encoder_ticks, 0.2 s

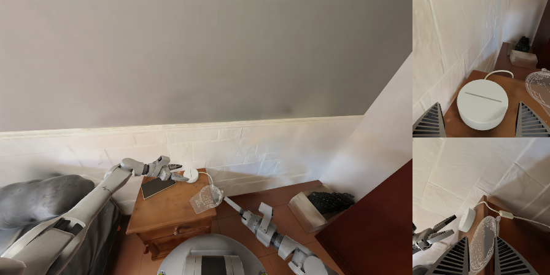R joints -84 5 18 -109 36 -44 41, 403 -95 49, 75 62 -25, 12 -49 -87, 39. L joints 35 37 14 -72 -9 10 -62, 588 179 64, 40 -72 -57, -87 -49 0, 119. Base. Camera 45 25 697, 84 0 -54, 0 -100 0
1097,2107,2253,806,2461,1552,2515,39,2449,2473,2204,1224,1946,2160,1347,119,0,0,2048

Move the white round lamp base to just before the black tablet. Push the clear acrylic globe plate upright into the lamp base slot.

1121,2105,2261,864,2481,1546,2545,40,2440,2483,2230,1243,1930,2144,1359,119,0,0,2048
